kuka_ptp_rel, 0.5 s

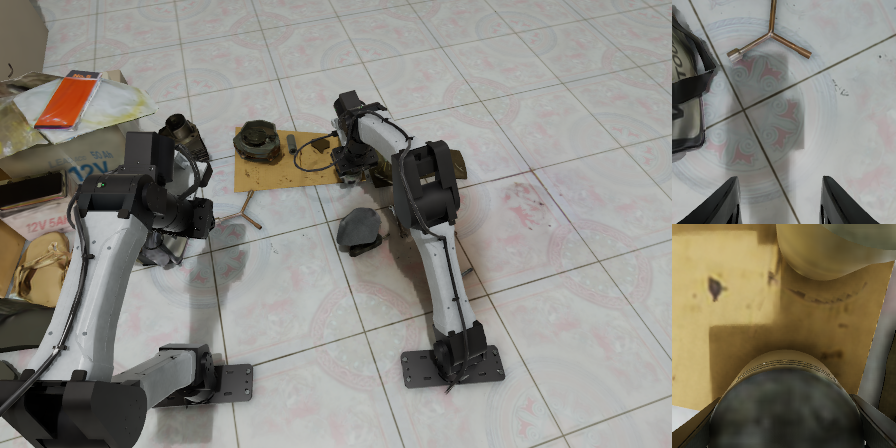R joints 17 139 118 -53 0 0, 511 -93 30, 26 7 -96, 29 -96 0, 59. L joints -4 64 70 -71 4 8, 246 218 225, 42 -10 -90, -23 -97 0, 40. Camera -165 -9 835, 53 -3 -84, -7 -100 -1

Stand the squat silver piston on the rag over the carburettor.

R: PTP_REL {A1 1.73, A2 -15.45, A3 -13.22, A4 -1.84, A5 0.35, A6 1.62}
R: GRIP(18.2)
L: GRIP(40.1)
